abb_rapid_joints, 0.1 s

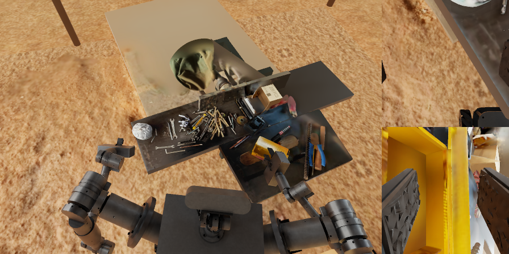R joints 84 -77 -106 -125 -10 48 -29, 430 -293 91, 89 13 -43, 45 -20 87, 37. L joints 94 111 -86 -137 6 94 -13, 365 447 119, 56 1 -83, 2 -100 0, 78. Camera -171 41 1240, 53 6 -85, 11 -99 0
T_ROB_R: MoveAbsJ [84.2,-77.4,-106.0,-125.0,-9.5,48.1,-29.0], vmax, fine, tool0;
T_ROB_R: g_MoveTo 36.7;
T_ROB_L: MoveAbsJ [94.1,111.2,-86.5,-136.9,5.8,94.4,-12.8], vmax, fine, tool0;
T_ROB_L: g_MoveTo 78.0;

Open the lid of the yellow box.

T_ROB_R: MoveAbsJ [84.8,-77.2,-105.8,-123.2,-9.8,46.7,-28.5], vmax, fine, tool0;
T_ROB_R: g_MoveTo 36.5;
